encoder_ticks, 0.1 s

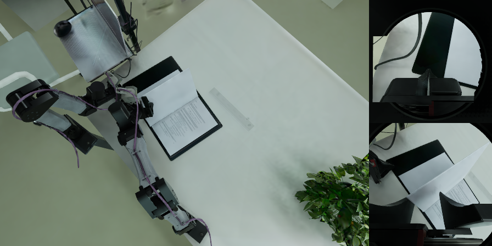R joints 66 121 98 -15 34 6, 312 118 148, 78 36 -51, 55 -79 27, 63. L joints -9 94 13 54 -2 -5, 337 296 22, 89 -12 -44, -9 -99 7, 0. Camera 191 -198 1015, 18 13 -98, 60 -80 0
2795,3428,3159,1881,2435,2113,63,1941,3113,2200,2666,2029,1987,0

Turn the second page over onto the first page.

2814,3510,3155,1946,2497,1996,56,1941,3123,2194,2656,2029,1987,0
